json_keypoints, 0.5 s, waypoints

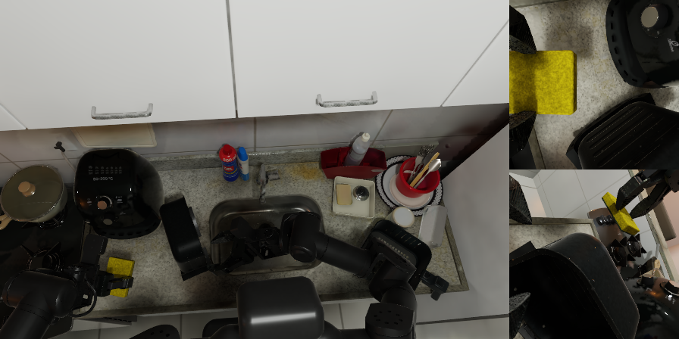R 295 179 191, 1 86 -51, 94 -19 -30, 81. L 239 443 225, 25 -8 -96, -24 -97 2, 65. Camera 40 38 1377, 42 -2 -91, -6 -100 0
{"right": {"points": [294.6, 75.6, 252.5, 248.1, 188.1, 206.2, 342.9, 169.1, 175.8]}, "left": {"points": [208.5, 452.0, 341.1, 228.5, 401.4, 226.0, 249.0, 483.6, 224.6]}}

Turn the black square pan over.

{"right": {"points": [294.3, 76.5, 254.1, 248.9, 189.0, 207.4, 342.3, 170.1, 177.7]}, "left": {"points": [209.1, 452.3, 340.8, 230.3, 407.2, 225.7, 248.2, 478.5, 224.4]}}
